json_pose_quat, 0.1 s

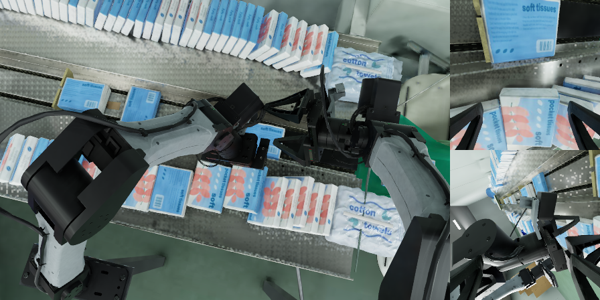R 361 -68 260, 7 92 -39, -33 -34 -88, 97. L 321 -19 116, 2 -35 -94, -2 -94 35, 97. Camera 119 -24 901, 26 6 -96, 23 -97 0
{"right": {"position": [0.361, -0.068, 0.260], "rotation": [0.550, -0.817, 0.161, 0.063], "gripper": 0.097}, "left": {"position": [0.321, -0.019, 0.116], "rotation": [0.178, 0.984, -0.008, 0.013], "gripper": 0.097}}

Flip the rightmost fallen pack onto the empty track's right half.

{"right": {"position": [0.361, -0.068, 0.259], "rotation": [0.550, -0.817, 0.162, 0.063], "gripper": 0.098}, "left": {"position": [0.319, -0.028, 0.091], "rotation": [0.174, 0.985, -0.007, 0.020], "gripper": 0.098}}
